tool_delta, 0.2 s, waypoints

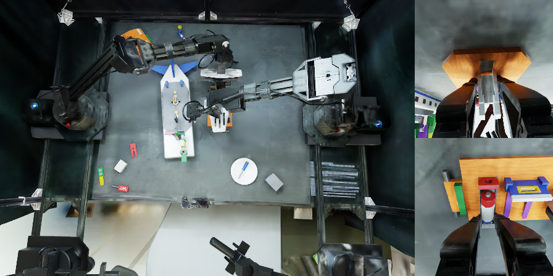R 67 934 247, 21 98 0, 1 0 100, 14. L 50 943 333, 1 83 -56, 100 -1 0, 23. Camera 963, 0 98 18, 100 0 0

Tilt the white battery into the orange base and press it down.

R498500502500489500486 L501495499502502501477
